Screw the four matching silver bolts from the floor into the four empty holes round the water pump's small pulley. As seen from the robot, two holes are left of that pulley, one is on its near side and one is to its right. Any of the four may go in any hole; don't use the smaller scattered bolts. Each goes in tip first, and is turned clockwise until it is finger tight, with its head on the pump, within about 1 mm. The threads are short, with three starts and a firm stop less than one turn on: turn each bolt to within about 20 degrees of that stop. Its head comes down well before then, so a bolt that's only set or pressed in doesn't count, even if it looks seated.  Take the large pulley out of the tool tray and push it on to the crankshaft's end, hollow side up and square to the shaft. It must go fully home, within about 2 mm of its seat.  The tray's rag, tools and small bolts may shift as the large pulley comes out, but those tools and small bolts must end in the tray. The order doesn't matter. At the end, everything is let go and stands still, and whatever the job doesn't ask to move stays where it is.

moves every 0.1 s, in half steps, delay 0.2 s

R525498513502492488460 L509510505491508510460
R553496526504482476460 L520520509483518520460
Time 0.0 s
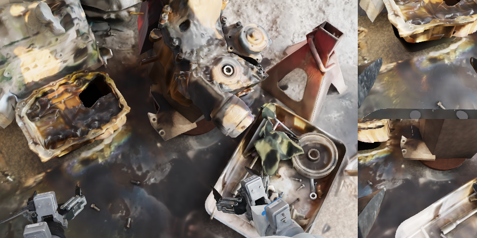C566 R528740318459557571588503548102e605666192 L420740311481556580598502522101e454689163

R566492537505480472460 L525520515480522521460e427504522
R564492536507480473460 L525524515479522520460e427504529
R563492533507478473460 L524522516480524521460
R565494532505478472472 L528522516480524521473
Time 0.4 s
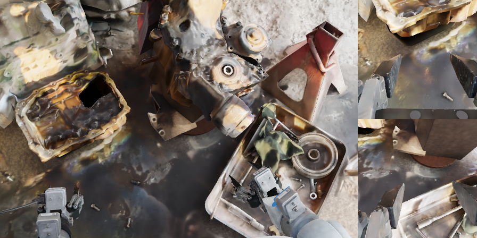C566 R538740322460562568581489558054e614663199 L423745312482564575598516509054e445689166

R566496530503478472487 L525526513485526520488
R541500518501488484500 L518514510488514511500
R540500520503488484500 L515516507484512511500e675550539
R552500521501480477500 L523522508477518513500e653546553
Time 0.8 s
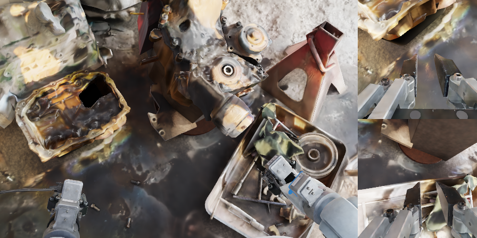C566 R550738329462567564568473568021e625657209 L428749315485570570595531490021e437691172

R568494535504476474500 L522532505473522516500e586532558
R566492537504476476500 L520530511475524517500e523520552
R566490537502478473500 L523524514480526515500
R558480542502476473500 L524522516483526513500
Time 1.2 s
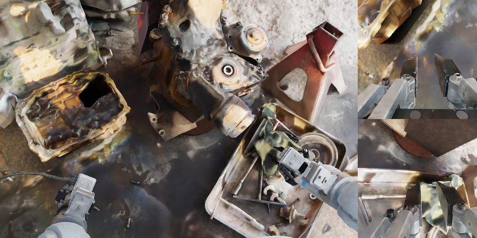C566 R560738334463571560552463576020e633650218 L432753316485578561588539471021e455697180

R550474546503476478500 L523524514482528515500
R533480534503486486500 L516514509489518509500
R520474534502488488500 L512512508492514506500e503506524
R512462540501484485500 L515516507489516507500e506506527
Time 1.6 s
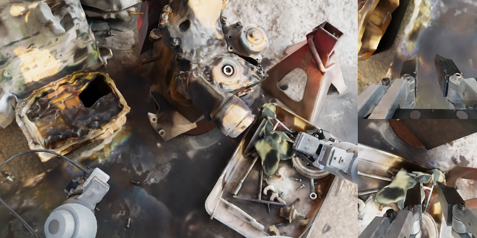C566 R571734342466576556533454582020e640641229 L436758319488584553577542451021e450699188

R515448556503484484500 L518516508487518506500
R510468535501490490500 L510508508492512506500
R498466533501490490500 L508510507494512506500e504504520
R484456535500486487500 L515516507489518507500e506504525
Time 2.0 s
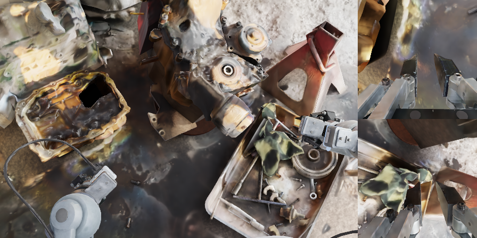C566 R573726350467578553520451585020e642636238 L439761320489587548569542440021e449700193

R477438549504482487500 L518516508487518506500
R484460530503488492500 L508508509492512504500
R480462527501490492500 L511510506492514504500
R473456529500486487500 L511514506490518505500e492502525
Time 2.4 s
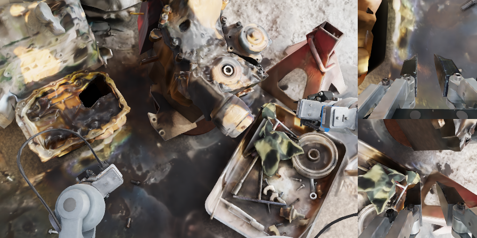C566 R571718357469581550508449586020e643631248 L441763321490590543560540430021e447701198

R467440544503482486500 L514516509489520507500e492502531
R479462527501488492500 L511512506492512504500
R482462528503488492500 L511512506492512504500
R475458530499484489500 L511514506490518505500
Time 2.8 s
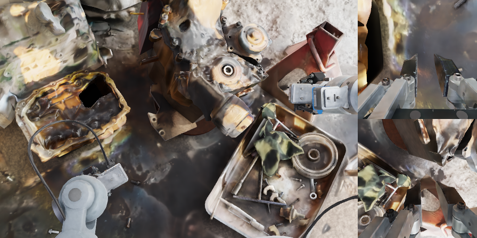C566 R565709363471583547495449586020e643625259 L444766322492592538550537422021e445701203

R467440542502482488500 L514516509489522507500
R480460529503488491500 L506510506492514504500
R480464527503488492500 L509510503492512504500
R475458530499484489500 L511514506490518505500
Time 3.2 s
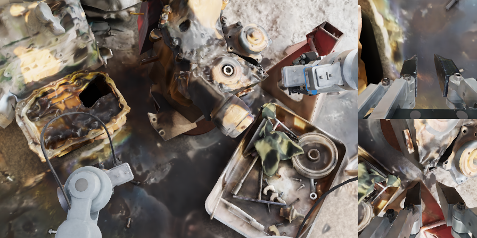C566 R560700369472585544483450585020e641617270 L446768323493594533539534414021e442701208

R469442542502482488500 L516516508488522504500e463490541
R482462530501490492500 L506510506493512502500e463490530
R496486513 L506514506490518505500
L516522508485530506500
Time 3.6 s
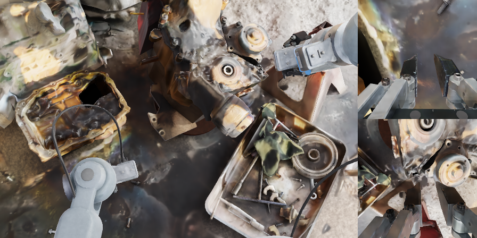C566 R555692375473587542470451582020e638608279 L449770324494596528528528408021e438700215

L521524513484534505500
L522526511482532503500e463476568
L522526511482532503500e460472571
L509524511484534505500
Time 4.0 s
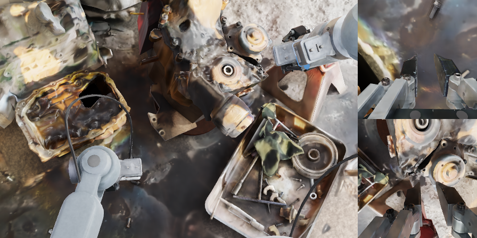C566 R555691376474587542470452582020e637607281 L453775326497598519507519402021e434697223

L514524509484530503500
L514520509489526503500
L511516506491520501500e478474547
L504510501494510500500e467474535
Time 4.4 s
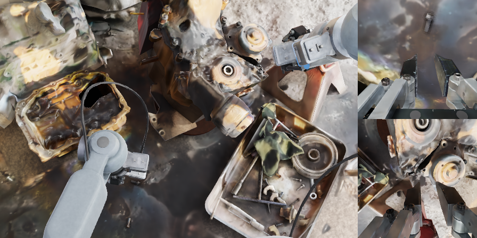C566 R555691376474587541470452582020e637607281 L457779328499600509484509402021e430693236

L492508506495510503500
L501510504494514500500
L508510507494514500500
L508510507494514500500e489476539
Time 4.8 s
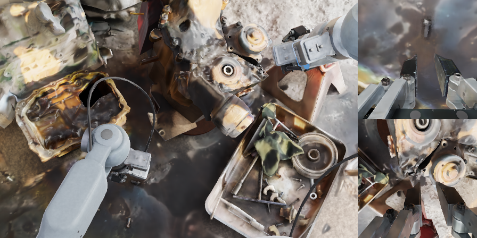C566 R555691376474587541470452582020e637607281 L459781328500600504474504403021e427689243

L507510504494512500500e483472539
L492504506499508504500
L493502502
hold
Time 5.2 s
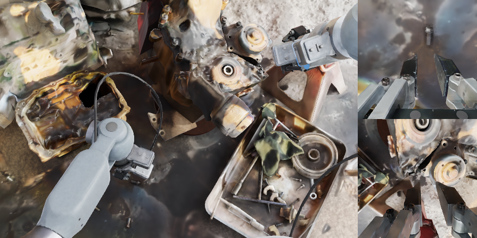C566 R555691375474587541470452582020e637607281 L461783329501600500466500406021e426686249

hold
hold
R500500500504486493500 L506516496
R500500500509472486500 L510534489500502500500
R498498499511470487500 L513542481
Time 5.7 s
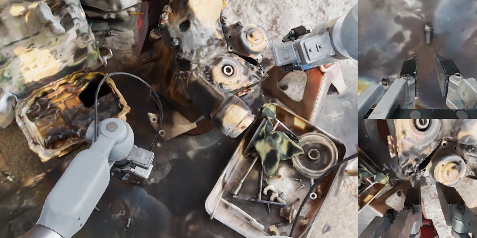C566 R555691375474587541467452581020e637607281 L461784329500600501465501406021e426685249

R498496499508474490500 L510538482497502501500e501496509
R498498499505480491500 L508530488e496490513
R499498502504490495500 L497516495
R499498502504488495500 L494512498
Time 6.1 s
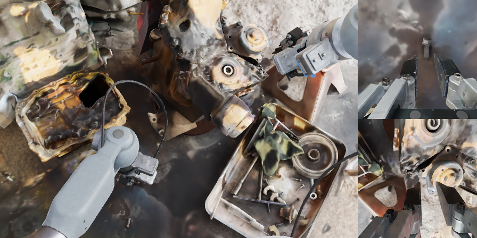C566 R555691375474587541448451570020e637606281 L464791327501600500464500407021e427686249

R500498500506486494500 L497514501
R500498500504486493500 L498516499
R496498499504486495500 L501516498e498492512
R499496502504488495500 L501514498e496490513
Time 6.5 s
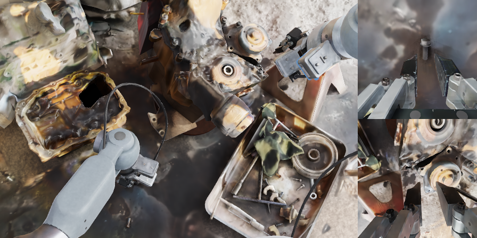C566 R555691375474587542440452564020e637606281 L463794327500600500464500407021e427685250

R499496502507480492500 L494512500
R499498502511470487500 L496510501
R498498499507482492500 L500506500500500500479
L503504499500502500479
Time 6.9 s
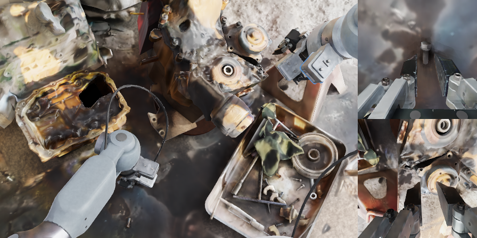C566 R555691375474587541429454553020e637606281 L463796326500600500464500407021e427684252

L499504497498500499489
hold
L499502497500500500496
L499502497500500500496
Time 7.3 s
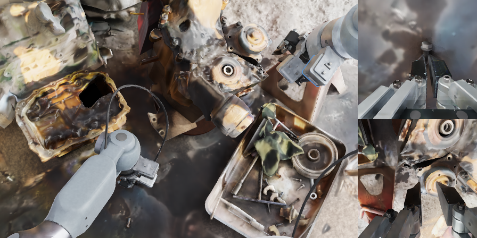C566 R555691375474587542425454549020e637606281 L463796327500600500463500407005e427684252

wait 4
R500500500502486494500 L501476498
R500500500504472489500 L501452498
R501500503503468486500 L509432511509492497496
R501500504503468484500 L516424522520484492496
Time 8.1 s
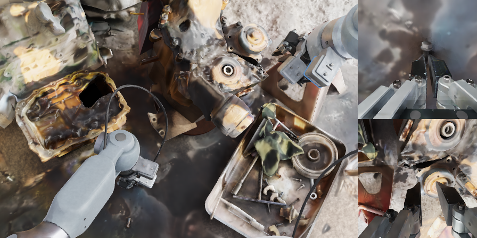C566 R555691375473587541421456542020e637606281 L463794325500600499464499407005e425684251

R501500504505468485500 L518424516522482490496e449490464
R500500500504466487500 L519426513520482490496e454490466
R502500501504466487500 L522424516520484490496
R501500503504468487500 L524424516521482488496
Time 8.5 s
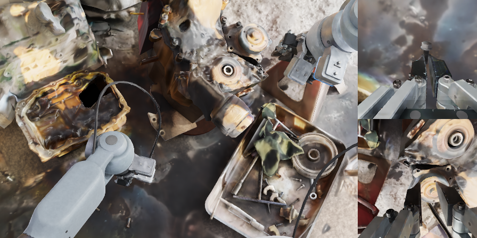C566 R554691375473589537409464520020e635603284 L463781328503599511476511404005e417683244

R500500500504468487500 L521426513521482488496
R502500501504468487500 L518424515521482488496
R502500501504466489500 L518424515520482485496
R500500500504466489500 L518424515520482485496
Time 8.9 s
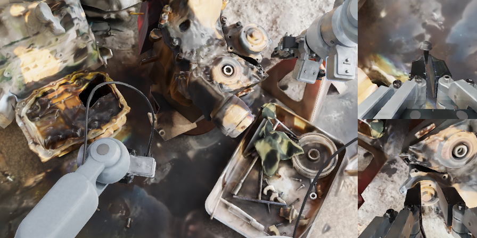C566 R555691375473590534404473495020e634601285 L466767330508596525491526404005e411683237

R500502500504468489500 L515424513520482485496
R499500502504466489500e483460513 L517424512520482485496e520526447
R500500500504466489500e471426518 L515426513520482485496e531534445
R506500500504468487500 L522426509517482480496
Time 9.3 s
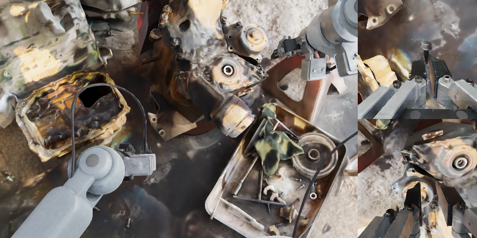C566 R554691375473591530406482470020e632598287 L468753333512591540507539408005e409684228

R508502501504468489500 L518424515519482481496
R504502499503466491500e473452512 L516424516518484483496e542530457
R506500500504466489500e471454511 L518428515516484482495e557536456
R506500502504468489500 L522428516518484478496
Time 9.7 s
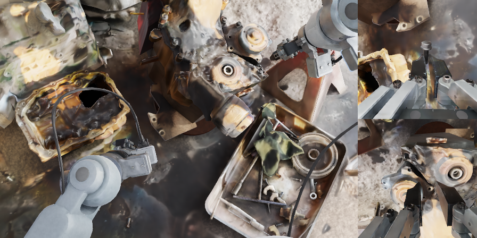C566 R554691375472592526416490446020e627587290 L471739336516584553524548416005e415690219

R504500501505468491500 L519428519519484481496
R502500501505466491500e461450515 L519428519517484480496e569530470
R503502499503466491500e448436517 L527428520516486478496e587532472
R508498503506466489500 L525432519516484478496
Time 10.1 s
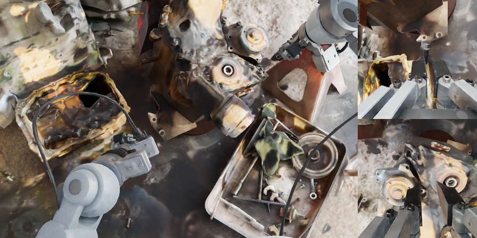C566 R554691374472593523433498426020e623580292 L475725339520574564540554426005e425695212

R508502503505468491500 L522434524518486478496
R504500501503466492500e460464514 L528434524516488478496
R485488499503466492500e451456515 L529438527516486478496e578514492
R475480498505466491500 L533438528516488476495e583512492
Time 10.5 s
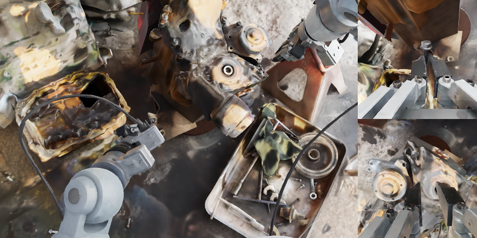C566 R554691374472594519454504411020e615572295 L480712344523563574556554437005e440700208

R460472495504466493500 L535446528516488476495
R451466494504466493500 L532446532516488478496
R441458495506464494500 L547448535515492475495e546502513
R433456493506464494500 L549448542515492475495e532500523
